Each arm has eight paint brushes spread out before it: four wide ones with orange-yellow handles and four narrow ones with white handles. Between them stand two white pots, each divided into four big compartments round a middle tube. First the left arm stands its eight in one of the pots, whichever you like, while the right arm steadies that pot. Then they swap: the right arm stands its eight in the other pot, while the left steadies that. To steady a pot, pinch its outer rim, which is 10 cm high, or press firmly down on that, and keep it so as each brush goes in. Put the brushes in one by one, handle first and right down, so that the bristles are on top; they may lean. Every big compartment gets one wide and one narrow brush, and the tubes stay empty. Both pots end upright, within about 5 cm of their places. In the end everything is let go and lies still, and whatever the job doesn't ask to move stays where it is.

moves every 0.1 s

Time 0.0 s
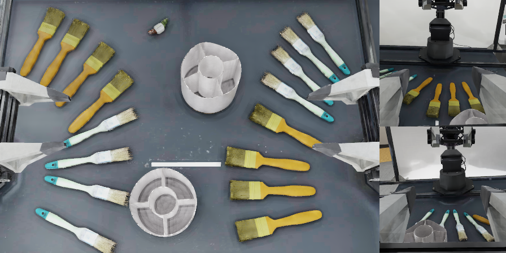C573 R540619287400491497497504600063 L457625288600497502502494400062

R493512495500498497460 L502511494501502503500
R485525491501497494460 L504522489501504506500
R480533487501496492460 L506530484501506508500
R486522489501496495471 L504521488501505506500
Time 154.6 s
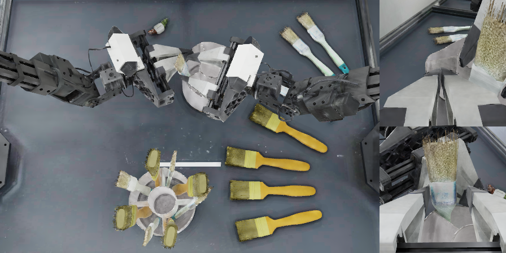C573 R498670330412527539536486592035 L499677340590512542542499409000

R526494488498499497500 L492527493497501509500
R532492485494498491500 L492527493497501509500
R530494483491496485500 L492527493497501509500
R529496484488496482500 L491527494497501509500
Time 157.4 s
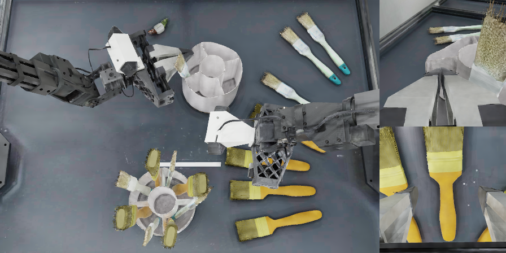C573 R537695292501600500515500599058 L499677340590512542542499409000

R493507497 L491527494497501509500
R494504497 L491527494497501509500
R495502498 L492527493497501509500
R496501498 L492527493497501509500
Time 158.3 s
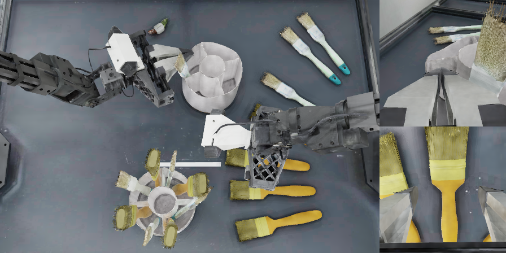C573 R535697291500600500514500599058 L499677340590512542542499409000

R499500499 L492527493497501509500
L492527493497501509500
L491527494497501509500
L491527494497501509500
R497508501499499499500 L491527494497501509500
R494516502 L492527493497501509500
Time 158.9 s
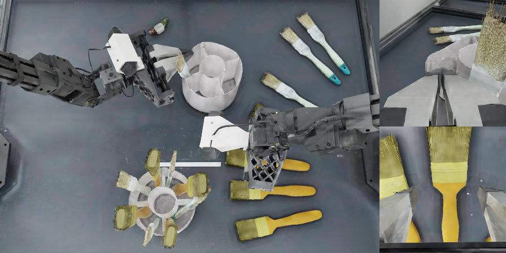C573 R535699291502600500513500599058 L499677340590512542542499409000

R493518503 L492527493497501509500
R493516504 L492527493497501509500
R494511503 L491527494497501509500
R496508503 L491527494497501509500
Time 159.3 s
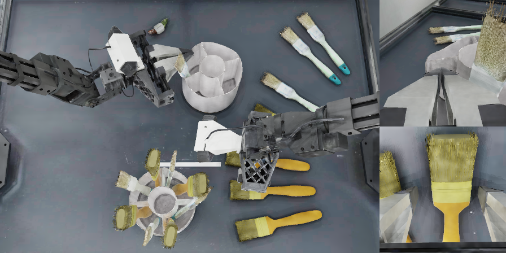C573 R533704291502600500513500599058 L499677340590512542542499409000

R498504503500500500460 L491527494497501509500
R498501503500500500460 L492527493497501509500
R499500503500500500460 L492527493497501509500
R500501503500500500464 L492527493497501509500
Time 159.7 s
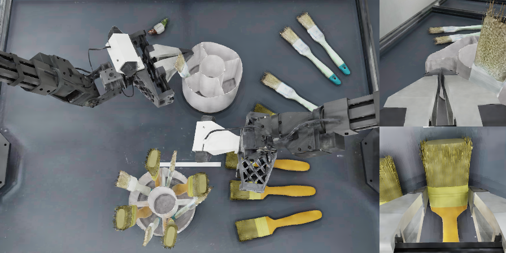C573 R532704291502600500513500599037 L499677340590512542542499409000

R500501503500500500464 L491527494497501509500
R500500503500500501464 L491527494497501509500
R500478508501501507490 L491527494497501509500
R500456513503503513490 L492527493497501509500
R501445521504506518490 L492527493497501509500
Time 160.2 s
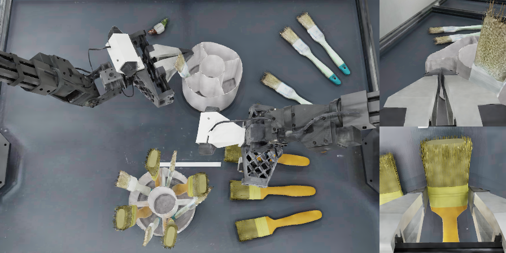C573 R531696294492600502514500599037 L499677340590512542542499409000

R503449527504509520490 L492527493497501509500
R504455532504511521490 L491527494497501509500
R504458534504512521490 L491527494497501509500
R503459533505511520490 L491527494497501509500
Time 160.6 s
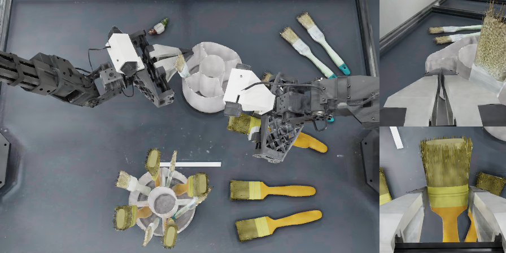C573 R531679305468594509526500596037 L499677340590512542542499409000

R503459532505511520490 L492527493497501509500
R503459532505511520490 L492527493497501509500
R503459533506511520490 L492527493497501509500
R503459533506511520490 L491527494497501509500
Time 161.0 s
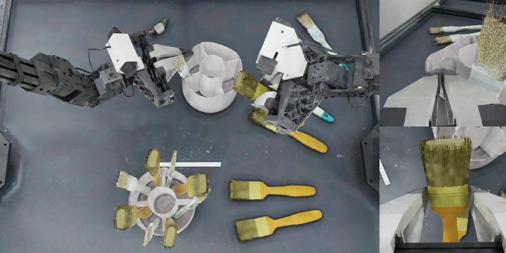C573 R530664316447582521539502592037 L499677340590512542542499409000

R503460533506511520490 L491527494497501509500
R501461533507511520490 L491527494497501509500
R499462533507510520490 L492527493497501509500
R492466531507508520490 L492527493497501509500
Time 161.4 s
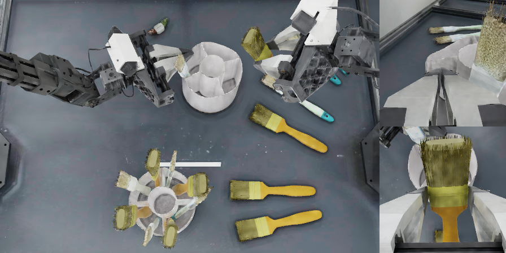C573 R530649328432565534549505587037 L499677340590512542542499409000

R486470531507507521490 L492527493497501509500
R477478528507503521490 L491527494497501509500
R471486525507500520490 L491527494497501509500
R476494517505499514490 L491527494497501509500
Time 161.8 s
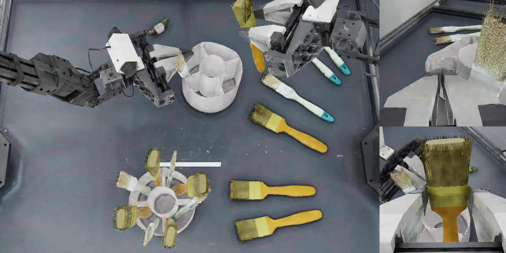C573 R523641337421545541550510586037 L499677340590512542542499409000

R473498515504499513490 L492527493497501509500
R470500514504498513490 L492527493497501509500
R469498515503498515490 L492527493497501509500
R479495511502499511490 L491527494497501509500
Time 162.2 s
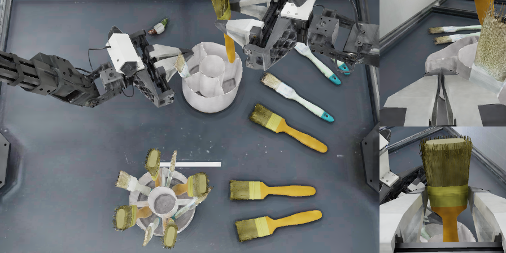C573 R512642342413530540546513588037 L499677340590512542542499409000

R482495509503498509490 L491527494497501509500
R482495508503498508490 L491527494497501509500
R483495509503498508490 L492527493497501509500
R486495507502498507490 L492527493497501509500
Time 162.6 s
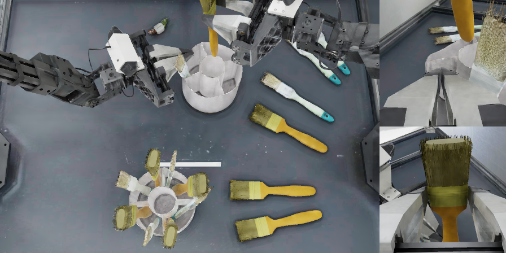C573 R506642344410522539542514590037 L499677340590512542542499409000

R488495507502499506490 L492527493497501509500
R490495505502499505490 L491527494497501509500
R491496505502499505490 L491527494497501509500
R491495505502499505490 L491527494497501509500
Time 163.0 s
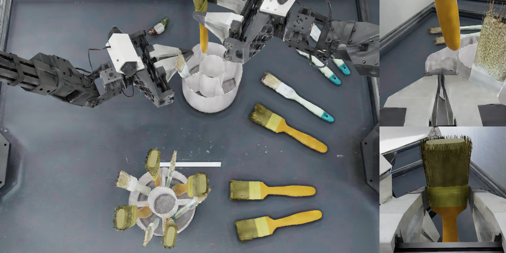C573 R503642345409517537540514591037 L499677340590512542542499409000

R491495505502499505490 L492527493497501509500
R494495504501499504490 L492527493497501509500
R497495503 L492527493497501509500
R498494503 L491527494497501509500
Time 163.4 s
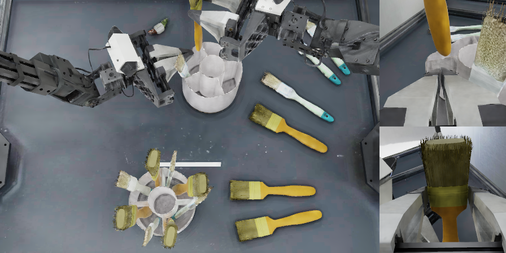C573 R501642346408514536538514591037 L499677340590512542542499409000

R499496502 L491527494497501509500
R499496501 L491527494497501509500
R499496501 L492527493497501509500
R499496501 L492527493497501509500
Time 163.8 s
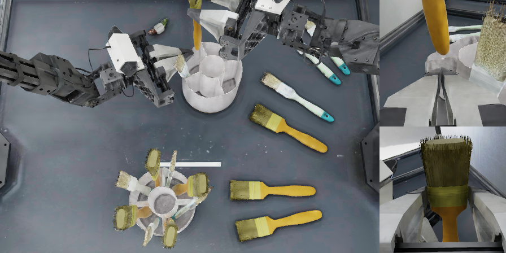C573 R501641346408513536538515591037 L499677340590512542542499409000

R500498501 L492527493497501509500
L491527494497501509500
L491527494497501509500
L491527494497501509500
L492527493497501509500
L492527493497501509500
R501514499 L492527493497501509500
R501529497 L491527494497501509500
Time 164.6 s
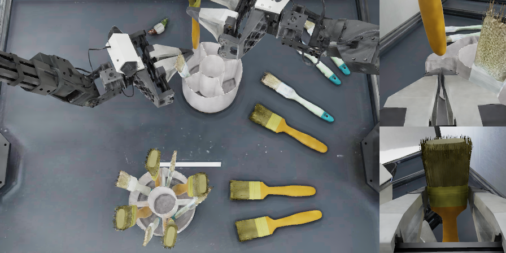C573 R501642347408511537538516591037 L499677340590512542542499409000

R502542496 L491527494497501509500
R503547495 L491527494497501509500
R504545494 L492527493497501509500
R504539493 L492527493497501509500
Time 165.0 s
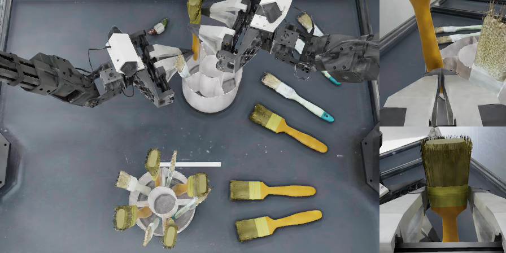C573 R501655347408511537539516591037 L499677340590512542542499409000

R503532493 L492527493497501509500
R503522494 L491527494497501509500
R503519493 L491527494497501509500
R503518494 L491527494497501509500
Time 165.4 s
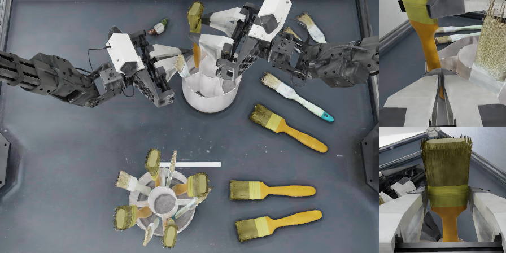C573 R502662347408511538539516591037 L499677340590512542542499409000

R503519494 L492527493497501509500
R502517493 L492527493497501509500
R503515493 L492527493497501509500
R503515494 L491527494497501509500
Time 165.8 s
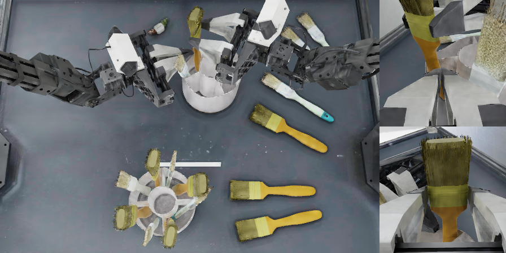C573 R502665346408511538539516591037 L499677340590512542542499409000

R503515493 L491527494497501508500
R503515493 L491527494497501508500
R503511494 L492527492497501509500
R503508494 L492527492497501509500
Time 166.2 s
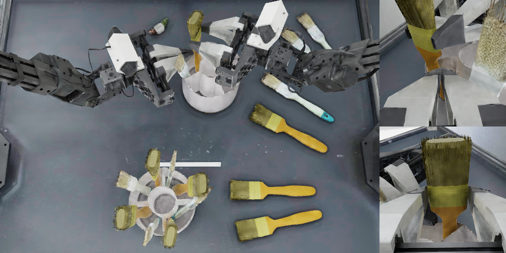C573 R502668346408511538539516591037 L499677340590512542542499409000

R503506494 L492527493497501509500
R503506494 L491527494497501509500
R503507494 L491527494497501509500
R503506494 L491527494497501509500
R501505495 L491527493497501509500
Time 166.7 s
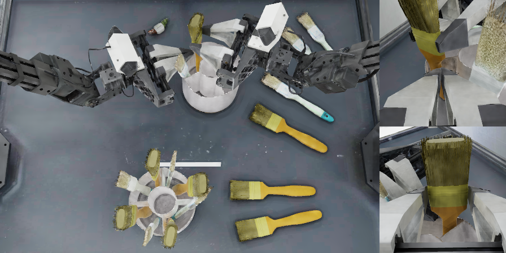C573 R502669345408512537539516591037 L499678340590512542542499409000

R501503497 L491527493497501509500
R501502498 L492527493497501509500
L491527493497501509500
L491527494497501509500
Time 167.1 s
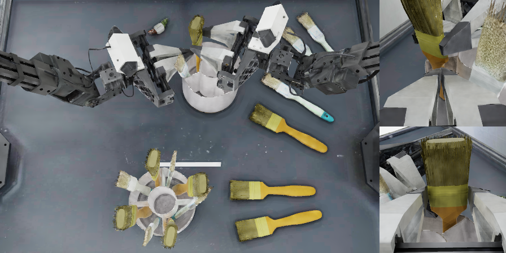C573 R502669345408512537538515591037 L499677340590512542542499409000

L491527494497501509500
R500500500501501500514 L491527493497501509500
R500500500501501500511 L491527493497501509500
R500499501500501500508 L492527493497501509500
L491527493497501509500
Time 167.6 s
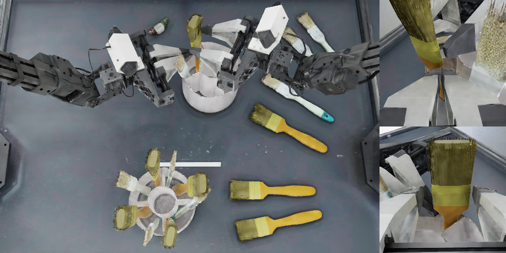C573 R503670345408512538539515591047 L499677340590512542542499409000

L491527493497501509500
L491527494497501509500
R513497494499500499500 L491527494497501509500
R526494488 L491527494497501509500
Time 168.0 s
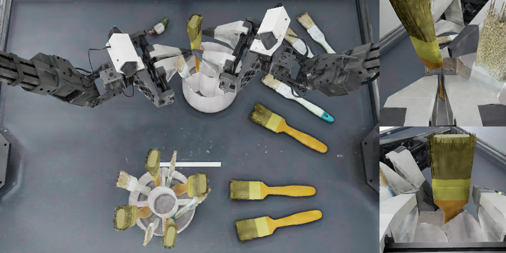C573 R505670343408514537539515591047 L499677340590512542542499409000

R536490486496502494500 L491527493497501509500
R539489486493503489500 L491527493497501509500
R532492490492504489500 L491527493497501509500
R531495486492503487512 L491527493497501509500
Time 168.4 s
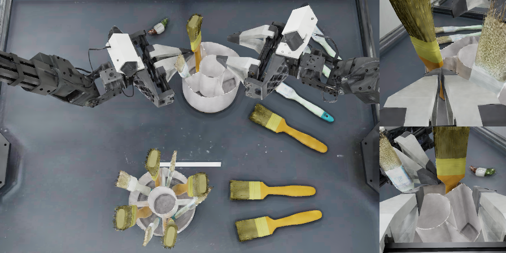C573 R517667338412527538543516589049 L499677340590512542542499409000

R533498481491503484512 L491527493497501509500
R525499482493501487507 L491527493497501509500
R520504475493498487500 L491527493497501509500
R518509470493496485500 L491527493497501509500
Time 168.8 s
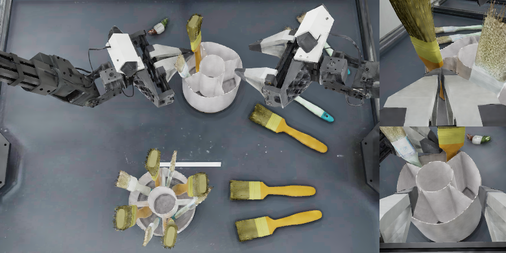C573 R526666331418545536546515587058 L499677340590512542542499409000

R515508471494496487500 L491527493497501509500
R511511469495494487500 L491527494497501509500
R509513465495493487500 L491527493497501509500
R507512467495493488500 L491527493497501509500
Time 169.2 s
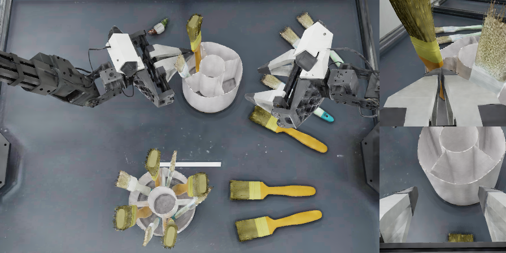C573 R530669320423559526542514590058 L499677340590512542542499409000

R507513465495492487500 L491527493497501509500
R507514463496491486500 L491527493497501509500
R505511468498492488500 L491527493497501509500
R504509468501490488500 L491527493497501509500
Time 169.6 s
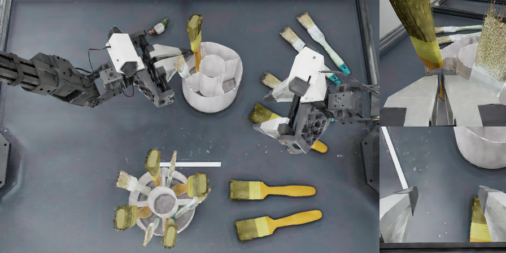C573 R533674307432571515535514593058 L499677340590512542542499409000

R503508467502487487500 L491527493497501509500
R501506471500489489500 L491527493497501509500
R501507470499490489500 L491527493497501509500
R502508467499489488500 L491527493497501509500
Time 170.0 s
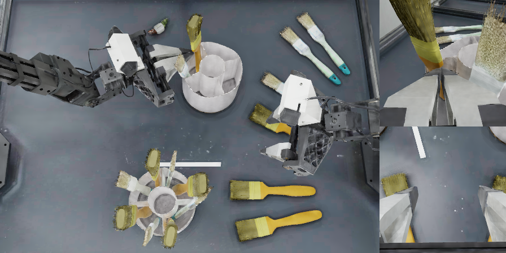C573 R536678296441581506523509597058 L499677340590512542542499409000

R501507471500490490500 L491527493497501509500
R501508469500489489500 L491527494497501509500
R502509467501488488500 L491527494497501509500
R501507472501490490500 L491527493497501509500
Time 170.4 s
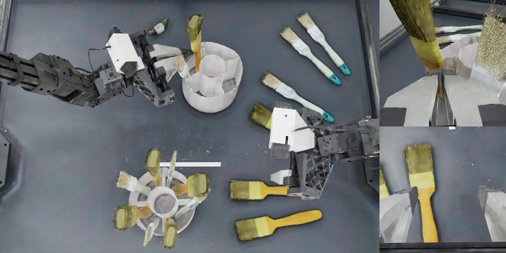C573 R538681285453588499511507599058 L499677340590512542542499409000

R501507470501490489500 L491527493497501509500
R502509467502488487500 L491527493497501509500
R502508471502490490500 L491527493497501509500
R502508469503489490500 L491527493497501509500
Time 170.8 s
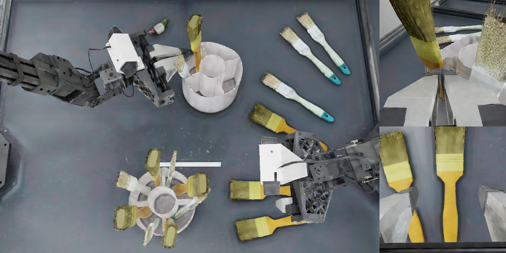C573 R540684275464593496500504600058 L499677340590512542542499409000

R502508467503489488500 L491527493497501509500
R501507472503490490500 L491527493497501509500
R500509473503491491500 L491527493497501509500
R498511475503492492500 L491527493497501509500
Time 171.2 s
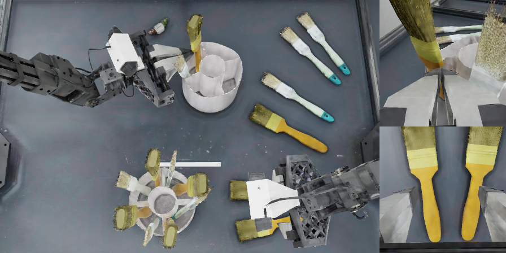C573 R542688264478597496487501599058 L499677340590512542542499409000

R498511476503492492500 L491527493497501509500
R497508480502494494500 L491527493497501509500
R495509488501496496500 L491527493497501509500
R493509493 L491527493497501509500
